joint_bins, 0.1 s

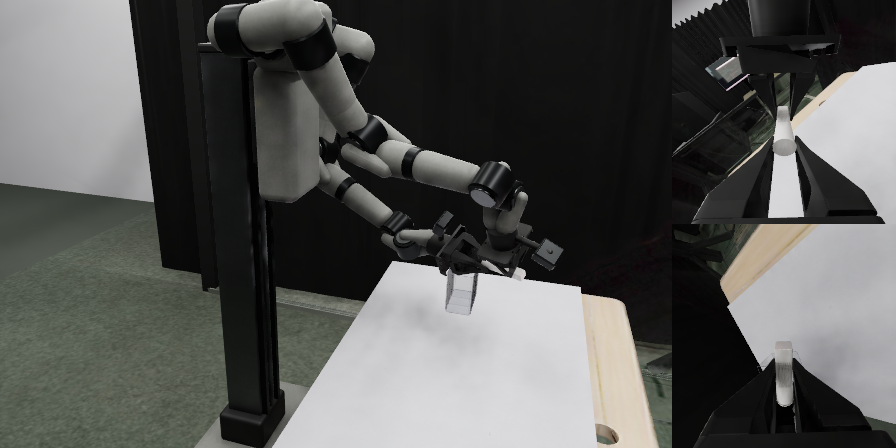R joints -3 -33 27 -89 4 89 6, 530 -57 176, 20 48 -85, -39 -76 -52, 20. L joints 28 3 -17 -90 -49 -22 5, 482 -28 168, 90 -42 -7, -40 -75 -53, 24. Torso joints 684. Base. Camera 521 -1133 644, -30 89 -34, 95 32 0

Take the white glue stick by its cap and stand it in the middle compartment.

128 128 128 128 128 128 128 53 128 128 128 128 128 128 128 62 128 128 128 128
